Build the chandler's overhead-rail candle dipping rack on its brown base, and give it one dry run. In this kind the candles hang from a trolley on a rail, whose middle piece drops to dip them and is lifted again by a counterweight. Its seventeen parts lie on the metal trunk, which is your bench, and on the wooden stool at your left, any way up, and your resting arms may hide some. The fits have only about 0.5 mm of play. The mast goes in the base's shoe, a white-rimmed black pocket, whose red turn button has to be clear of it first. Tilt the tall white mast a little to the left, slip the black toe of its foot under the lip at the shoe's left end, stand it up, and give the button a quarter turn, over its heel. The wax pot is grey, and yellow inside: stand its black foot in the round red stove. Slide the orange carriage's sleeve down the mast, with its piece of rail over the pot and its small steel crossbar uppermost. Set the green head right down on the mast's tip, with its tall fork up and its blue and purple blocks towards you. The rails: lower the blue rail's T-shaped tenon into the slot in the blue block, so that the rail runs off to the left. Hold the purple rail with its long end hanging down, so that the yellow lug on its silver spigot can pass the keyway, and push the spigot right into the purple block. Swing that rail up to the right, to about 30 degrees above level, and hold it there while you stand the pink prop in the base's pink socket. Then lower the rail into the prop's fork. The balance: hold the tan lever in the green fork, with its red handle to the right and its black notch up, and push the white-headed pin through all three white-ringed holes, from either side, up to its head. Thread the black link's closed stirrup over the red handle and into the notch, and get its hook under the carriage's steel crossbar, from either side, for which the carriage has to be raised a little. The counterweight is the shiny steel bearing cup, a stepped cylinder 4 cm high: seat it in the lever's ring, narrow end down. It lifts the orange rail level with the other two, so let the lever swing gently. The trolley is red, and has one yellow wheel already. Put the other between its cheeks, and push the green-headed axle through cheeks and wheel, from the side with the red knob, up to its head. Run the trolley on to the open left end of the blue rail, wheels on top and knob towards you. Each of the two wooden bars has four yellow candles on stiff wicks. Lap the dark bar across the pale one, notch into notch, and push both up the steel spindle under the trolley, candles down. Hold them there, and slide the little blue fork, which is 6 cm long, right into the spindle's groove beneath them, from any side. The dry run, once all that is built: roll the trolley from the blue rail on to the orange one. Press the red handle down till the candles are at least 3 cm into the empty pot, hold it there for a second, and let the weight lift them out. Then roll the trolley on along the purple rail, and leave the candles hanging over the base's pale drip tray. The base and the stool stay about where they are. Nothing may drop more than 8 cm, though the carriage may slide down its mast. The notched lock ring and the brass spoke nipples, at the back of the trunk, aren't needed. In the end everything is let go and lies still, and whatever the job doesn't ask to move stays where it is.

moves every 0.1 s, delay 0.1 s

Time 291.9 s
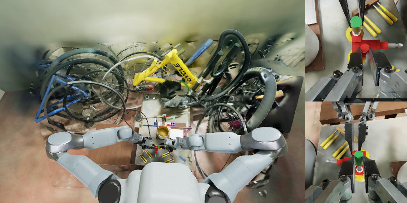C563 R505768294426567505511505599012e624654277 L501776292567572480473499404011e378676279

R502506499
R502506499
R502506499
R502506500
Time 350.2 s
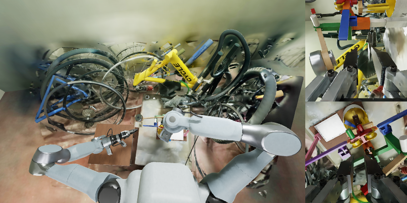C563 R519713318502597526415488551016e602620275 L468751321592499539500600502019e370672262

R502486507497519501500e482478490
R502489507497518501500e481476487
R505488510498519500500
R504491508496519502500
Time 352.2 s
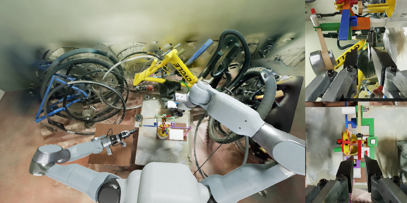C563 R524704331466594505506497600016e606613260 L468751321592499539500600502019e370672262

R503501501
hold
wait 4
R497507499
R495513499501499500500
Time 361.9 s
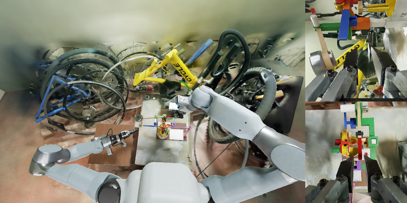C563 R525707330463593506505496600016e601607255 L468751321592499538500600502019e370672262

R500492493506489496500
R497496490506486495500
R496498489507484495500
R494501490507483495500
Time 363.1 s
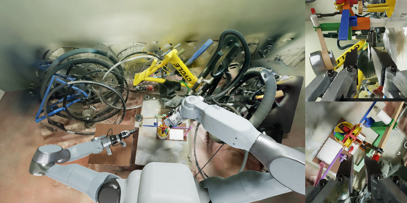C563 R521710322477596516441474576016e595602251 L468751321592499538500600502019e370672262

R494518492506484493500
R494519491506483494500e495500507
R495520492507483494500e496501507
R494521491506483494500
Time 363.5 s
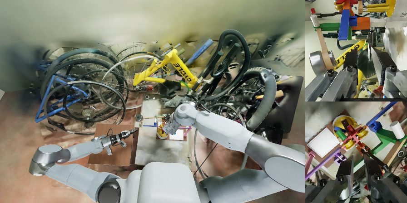C563 R519716321482596521422473557016e592601253 L468751321592499538500600502019e370672262

R494520490506483494500
R494520491506484494500
R494521490506484494500
R495519491506485495500
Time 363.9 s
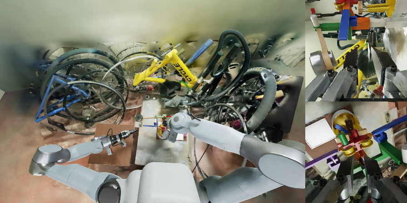C563 R516724319485595528409475533016e589601256 L468751321592499538500600502019e370672262

R496516491504487496500e500504511
R497513493503490496500e502506512
R497508495502494498500
R497507496502495499500
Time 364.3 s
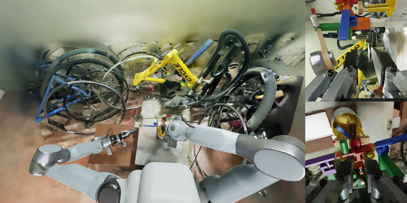C563 R515729317485594531404479516016e587602259 L468751321592499538500600502019e370672262

R498507497502494498500
R498508495502494498500
R498508496502494498500e502505509
R498508496502494498500e504507511
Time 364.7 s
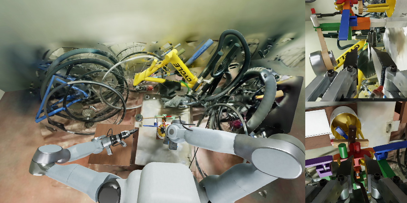C563 R514732316485593534402481507016e586602261 L468751321592499538500600502019e370672262

R497506496501495499500
R499504497
R499502498
hold
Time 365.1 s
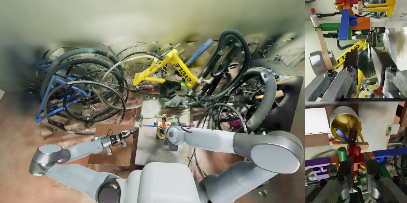C563 R514734315484593534402482502016e587604263 L468751321592499538500600502019e370672262

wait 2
R500503500
R500506502500501499500
R500507503
R500506503e502507511
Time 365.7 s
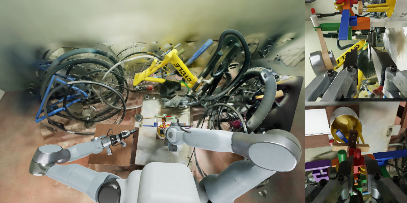C563 R513735315485593534401483502016e586604265 L468751321592499538500600502019e370672262

R500506504e505509512
R499506503500501500500
R500506503
R500507503
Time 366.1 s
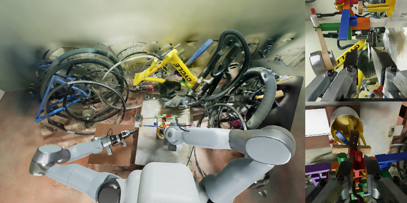C563 R513738316486593534401484503016e586606268 L468751321592499538500600502019e370672262

R500505503e505508510
R504503502e510509507
R505501501
R507501499
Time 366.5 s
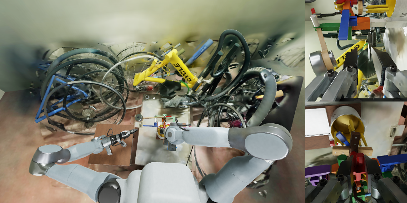C563 R514740317486593535401484503016e588608271 L468751321592499538500600502019e370672262

R508501499
R508499500
R508499500
R508499500
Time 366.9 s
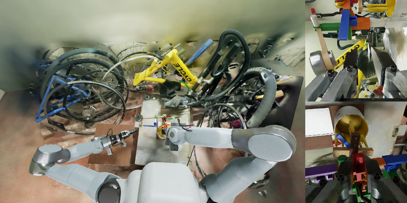C563 R517740316486593535401484503016e591609270 L468751321592499538500600502019e370672262

R508500499
R507500500e510504498
R507500500e510504497
R507500499
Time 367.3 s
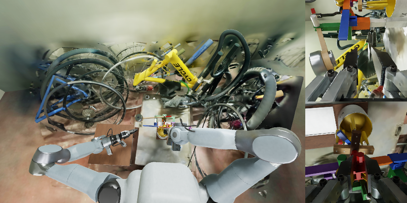C563 R520740317486593535401484503016e594609268 L468751321592499538500600502019e370672262

R507500499
R508500499
R508500499
R508500499
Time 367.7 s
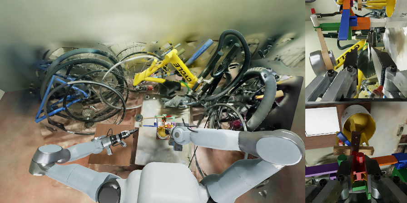C563 R522740316486593535401484503016e596610267 L468751321592499538500600502019e370672262

R508500499
R508500499
R507500499
R507500500
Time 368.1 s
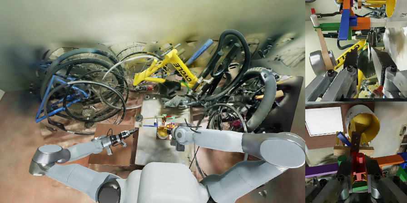C563 R525740316486593535401484503016e599610265 L468751321592499538500600502019e370672262

R508500500
R508500500
R508499499
R508499499
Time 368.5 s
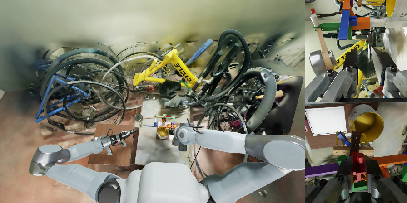C563 R528740316486593535401484503016e601611263 L468751321592499538500600502019e370672262

R507500499
R508500499
R508500499
R508500500499500500500
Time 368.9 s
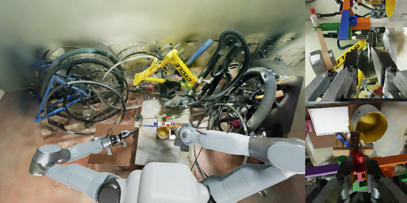C563 R531740315486593535401484503016e604612260 L468751321592499538500600502019e370672262

R507500500
R508499501
R508499501
R508500500
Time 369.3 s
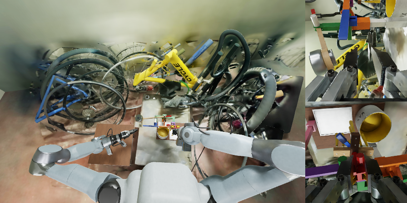C563 R534740315486593534401484503016e607612258 L468751321592499538500600502019e370672262

R508500500
R507500500
R507499499
R508499499
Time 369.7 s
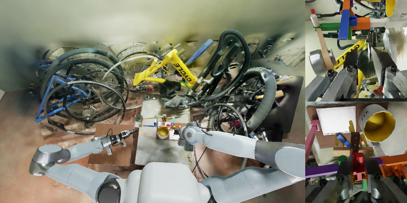C563 R536740315486593534401484503016e609613256 L468751321592499538500600502019e370672262

R508500499
R508500500500499500500
R508500499
R507500500
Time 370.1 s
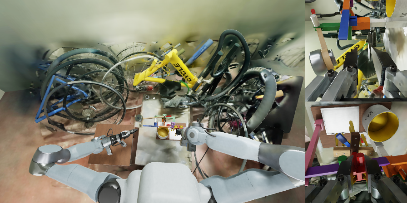C563 R539739315485593534401484502016e612614253 L468751321592499538500600502019e370672262

R507500499
R508500499
R508500499
R504500500
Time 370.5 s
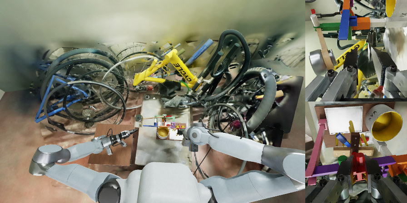C563 R542739315485593534401484502016e614615251 L468751321592499538500600502019e370672262

hold
hold
hold
R502492497499500499500
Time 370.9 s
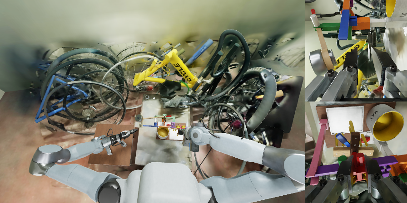C563 R543739315485593534401484502016e615615250 L468751321592499538500600502019e370672262

R502484495
R504477496
R507476495
R516470491501500500523
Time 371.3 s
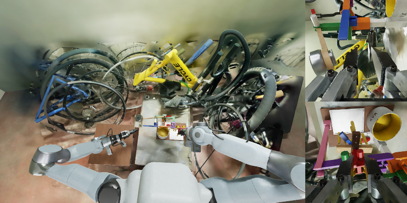C563 R545732312486594532401485502016e617615241 L468751321592499538500600502019e370672262

R524464488500500500523
R515476495501501501516
R504491503502501501505
hold
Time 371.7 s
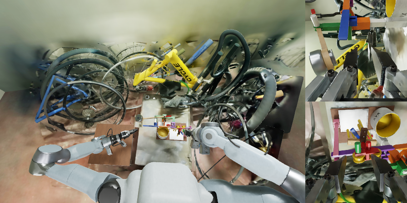C563 R550723308486594532401485502038e622618228 L468751321592499538500600502019e370672262

hold
hold
hold
hold
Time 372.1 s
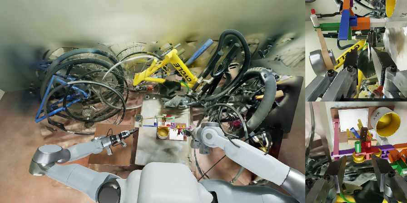C563 R550723309486594532401484502039e622618228 L468751321592499538500600502019e370672262

hold
hold
hold
hold
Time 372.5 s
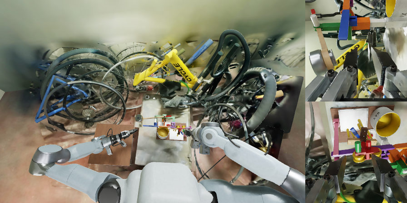C563 R550723309486594532401484502039e622618228 L468751321592499538500600502019e370672262

hold
hold
hold
hold
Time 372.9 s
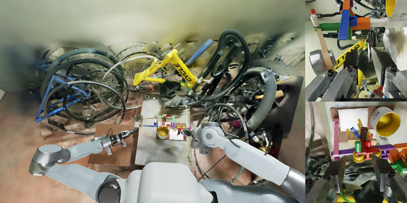C563 R551723309486594532401484502039e622618228 L468751321592499538500600502019e370672262

done
